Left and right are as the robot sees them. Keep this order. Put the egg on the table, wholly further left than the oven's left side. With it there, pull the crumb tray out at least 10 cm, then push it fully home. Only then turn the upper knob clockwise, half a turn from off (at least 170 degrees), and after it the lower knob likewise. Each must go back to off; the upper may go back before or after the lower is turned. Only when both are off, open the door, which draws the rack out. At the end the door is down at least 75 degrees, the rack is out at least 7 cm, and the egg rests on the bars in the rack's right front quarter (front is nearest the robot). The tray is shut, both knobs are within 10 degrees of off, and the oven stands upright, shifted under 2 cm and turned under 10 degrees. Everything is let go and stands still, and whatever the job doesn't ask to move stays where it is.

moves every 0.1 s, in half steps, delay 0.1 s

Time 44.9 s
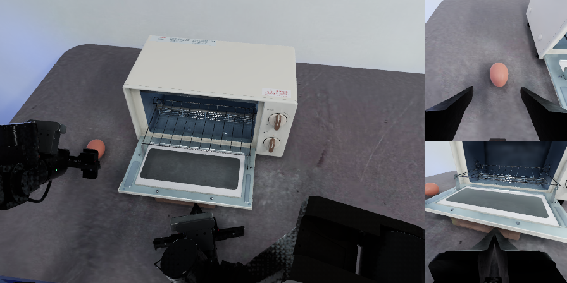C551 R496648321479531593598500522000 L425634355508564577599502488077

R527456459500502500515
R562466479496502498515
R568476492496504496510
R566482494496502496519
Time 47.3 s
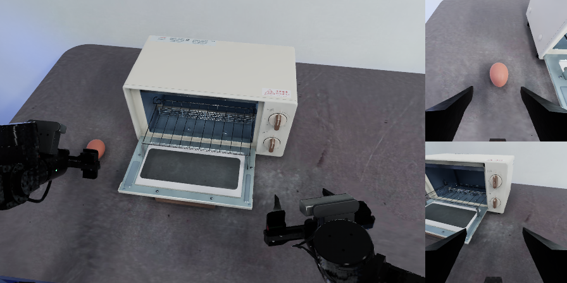C551 R544623315480538590598501521087 L425634355508564577599502488077

L506518517500498500500
L510534535
L512538547
L510534551
L507526543504498500494
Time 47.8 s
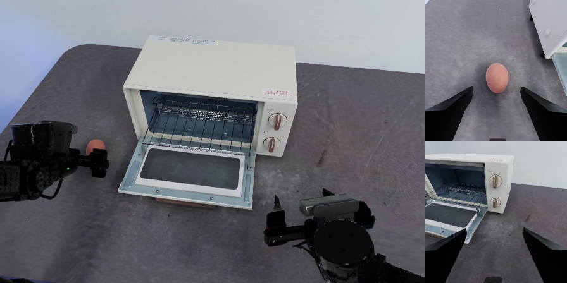C551 R544623315480538590598501521087 L428642362508565576599502488077

L502520536504498500494
L501512526504498500492
L502510516502498500495
L501504508500498500465
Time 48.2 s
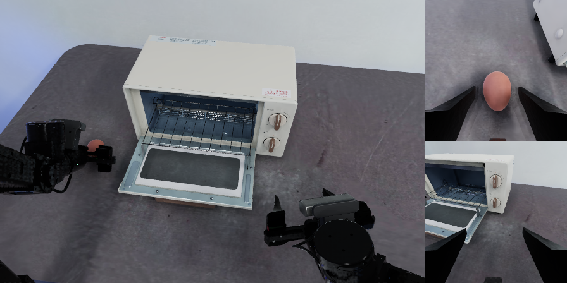C551 R544623315480538590598501521087 L428646367508564576599502489067

L500500504500498500467
L500502500500498500480
L500502498500500500492
L500502500500500500492
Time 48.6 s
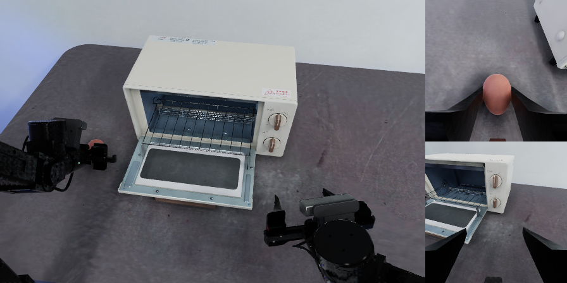C551 R544623315480538590598501521087 L428645368507564577599502489042

L500502500500500500492
L499456488
L497408474
L496428482
L499482488496500500479
L501512490492500501490
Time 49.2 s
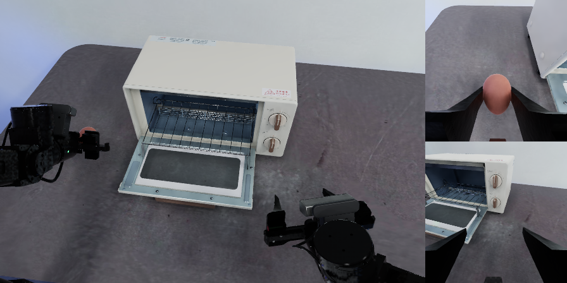C551 R544623315480538590598501521087 L428633365507563578599502490042

L500506496
hold
hold
hold
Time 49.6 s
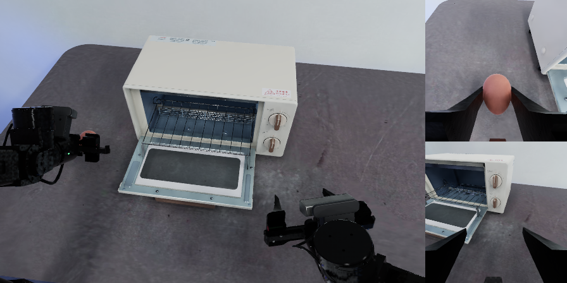C551 R544623315480538590598501521087 L428634365507564577599502490042

hold
L538472494500502500490
L575446485
L595434483502504498490
L590440481
L583464484
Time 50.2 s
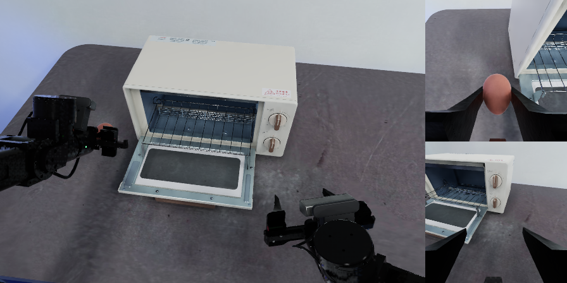C551 R544623315480538590598501521087 L445623362510563577599503485042

L572478492498496498490
L566488494
L540490497
L542496499500498498490
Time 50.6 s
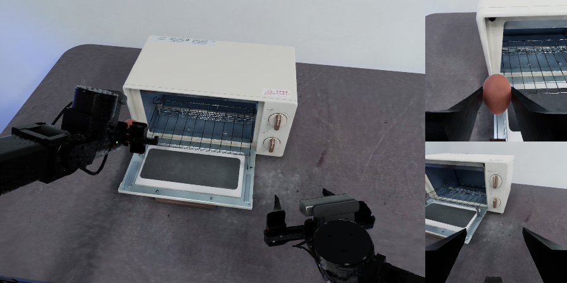C551 R544623315480538590598501521087 L457620361510564576599503484042

L557498501
L573498501
L545496503
L542498501502498500490
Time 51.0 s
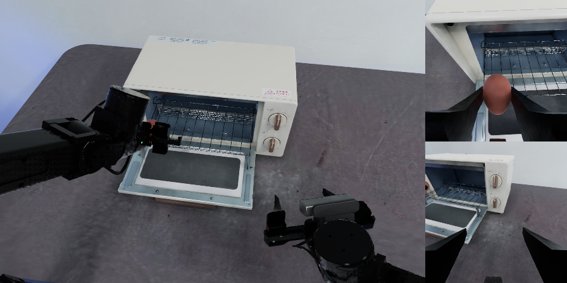C551 R544623315480538590598501521087 L470620361511564576598503483042

L557498501
L573498501
L545496503
L542498501500498498490
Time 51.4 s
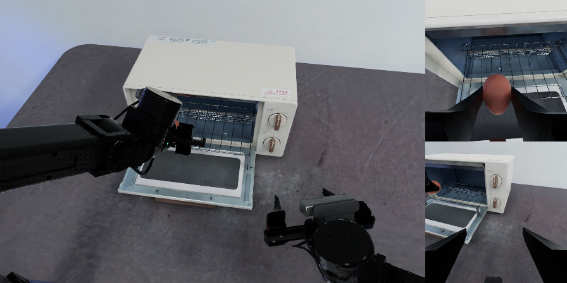C551 R544623315480538590598501521087 L481620360512564576598504481042

L557500501
L573502501
L544500501
L533508506
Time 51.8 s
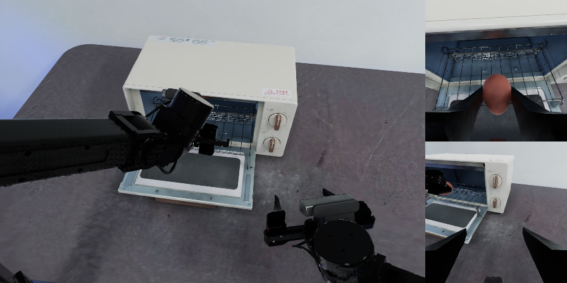C551 R544623315480538590598501521087 L493621360513564576598503480042

L531512510
L535516508500498500490
L529510509
L525506509
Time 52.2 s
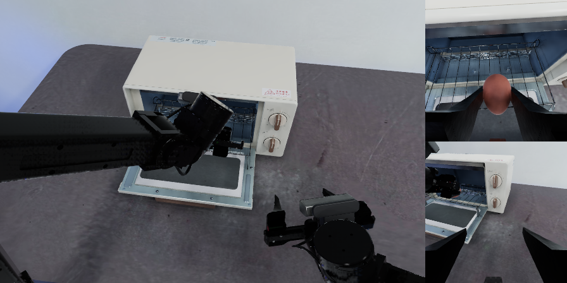C551 R544623315480538590598501521087 L499624362512565575598504480042

L521504508
L517502508
L511502507
L505506505
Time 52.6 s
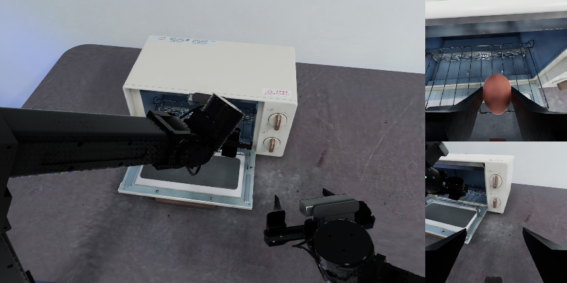C551 R544623315480538590598501521087 L502625362512564575598504481042

L503510506
L503514506
L501510506
L498506502502498500521
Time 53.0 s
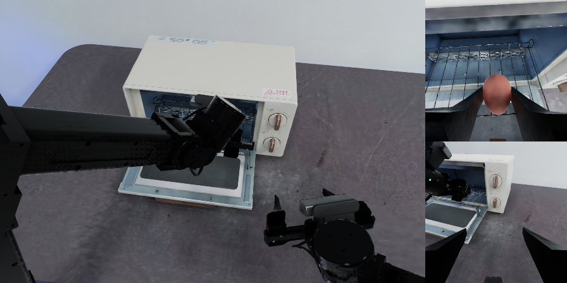C551 R544623315480538590598501521087 L503626363513564576598503481042

L496506500500498500521
L496506500500498500515
L498504500
L496504500
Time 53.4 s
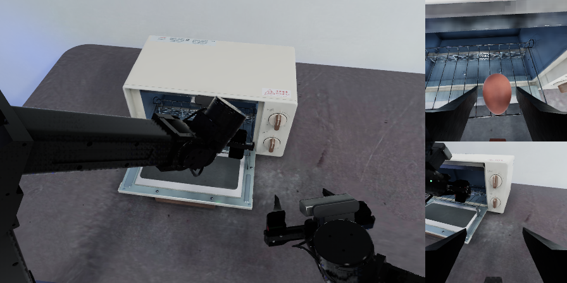C551 R544623315480538590598501521087 L503626363513564576598503481061

L496504500
hold
hold
hold
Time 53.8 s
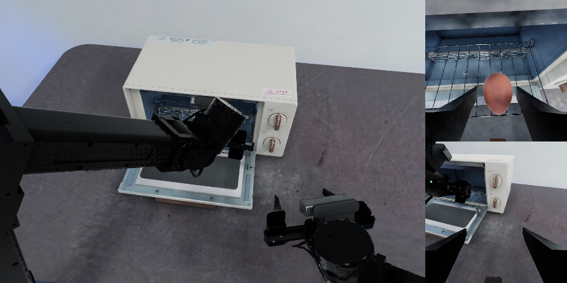C551 R544623315480538590598501521087 L503627363512564576598503481061

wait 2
L492472467500500500514
L486442433500500500514
L484422413500500500521
L480424412500500500514
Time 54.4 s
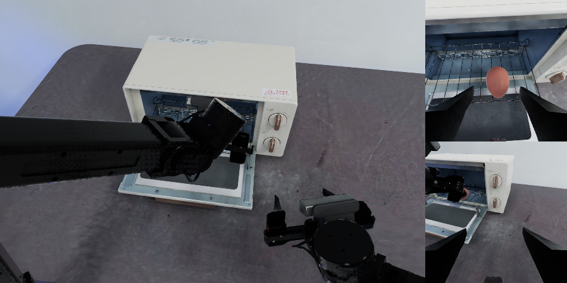C551 R544623315480538590598501521087 L501617353513563577598503481081

L482462446498500502507
L489488479
L495504495
L498502496
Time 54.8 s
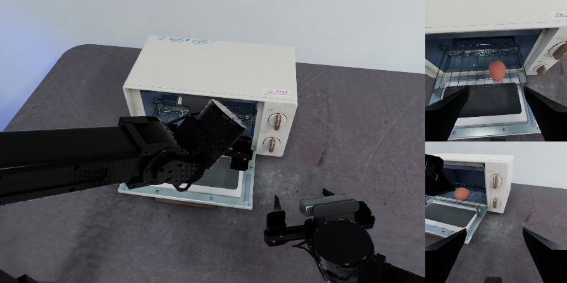C551 R544623315480538590598501521087 L499612347513563577598503481088

hold
hold
hold
hold
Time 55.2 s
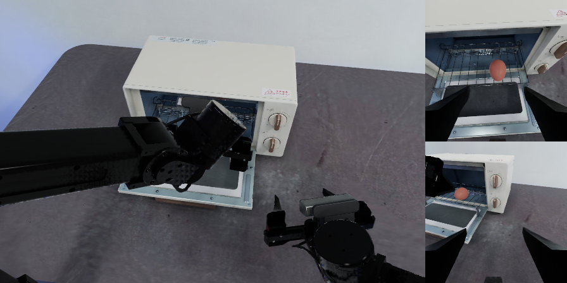C551 R544623315480538590598501521087 L499612347513563576598503481088

hold
hold
hold
hold
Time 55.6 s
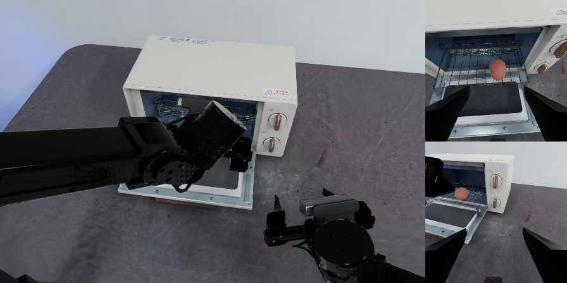C551 R544623315480538590598501521087 L499612347513563576598503481088

hold
hold
hold
hold
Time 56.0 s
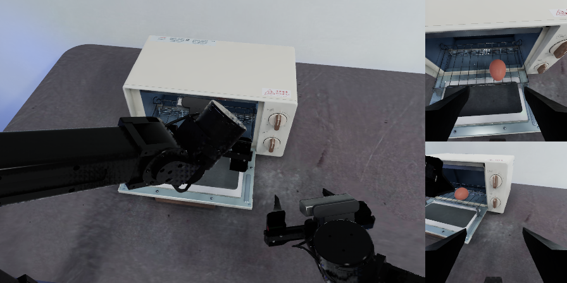C551 R544623315480538590598501521087 L499612347513563576598503481088

hold
hold
hold
hold
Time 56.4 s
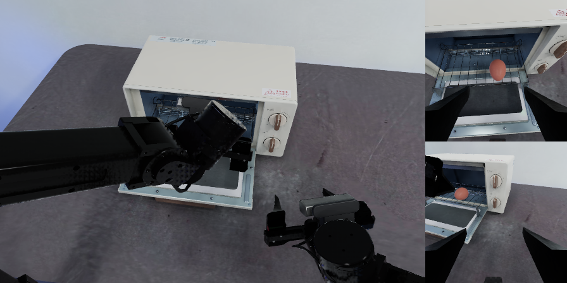C551 R544623315480538590598501521087 L499612347513563576598503481088

done
